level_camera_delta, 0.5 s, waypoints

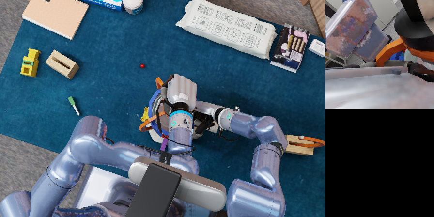R 79 1141 115, -65 37 -66, -36 62 70, 12, tips -22 90 130, -27 120 130, -29 84 76, -47 87 73, -63 88 64. L 37 1075 193, -6 98 -21, 29 22 93, 33, tips 33 81 134, 38 133 132, 36 85 76, 53 87 71, 71 91 66. Camera 1363, 0 99 17, 100 0 0

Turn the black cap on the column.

R501502501500500500511t500498501i500501501 L499500502500499500515t500498501i500504501
